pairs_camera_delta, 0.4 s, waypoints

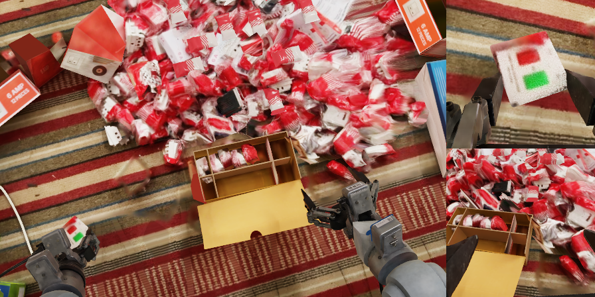R 196 58 1123, -35 -56 75, 91 -40 12, 101. L -310 187 1246, -12 -34 93, 89 -45 -5, 56. Camera 1328, 0 -26 -97

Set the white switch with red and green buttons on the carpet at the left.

L: position x=+0 y=+3 z=+14 rotation rx=+0.3 ry=+0.0 rz=+0.0 grip=-41
